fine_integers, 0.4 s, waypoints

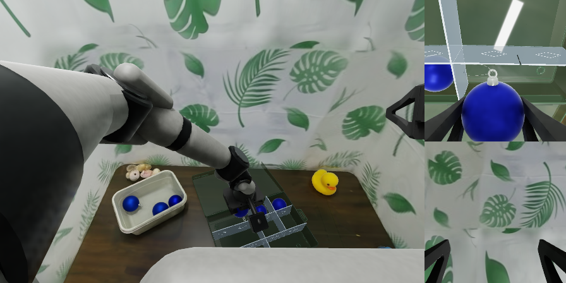R 319 -259 516, 79 -2 -61, 2 100 0, 89. L 380 -27 94, 0 1 -100, -33 94 1, 51. Base. Camera 62 60 708, 71 0 -71, 1 -100 0
31873,-25879,51590,198,22313,-164,8914,37992,-2719,9416,-5304,30945,133,5093,0,0,0

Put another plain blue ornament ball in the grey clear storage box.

31874,-25872,51586,196,22315,-157,8913,37790,-2520,5616,-5377,30996,-90,4640,-1,2,-2
